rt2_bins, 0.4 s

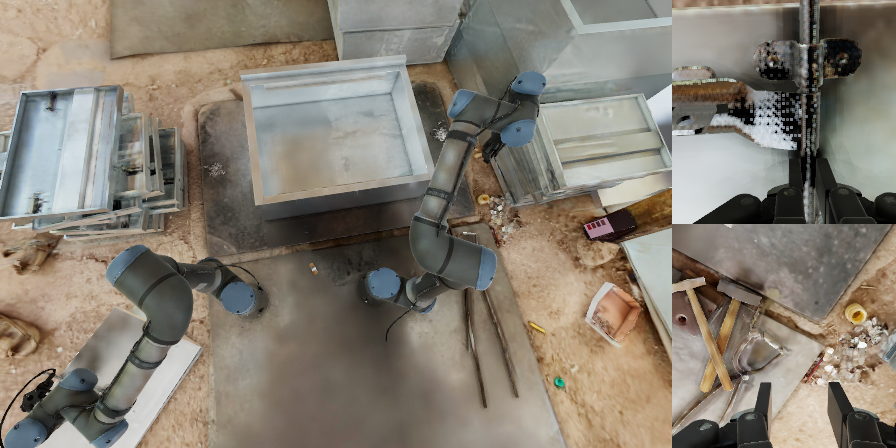R 371 -669 481, -14 -17 -97, 57 -82 6, 35. L -250 796 190, 18 23 -96, 79 -61 1, 11. Camera -109 -14 1374, 30 -9 -95, -11 -99 5

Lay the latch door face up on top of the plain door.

0 128 128 128 128 128 128 154 145 150 78 84 160 124 255
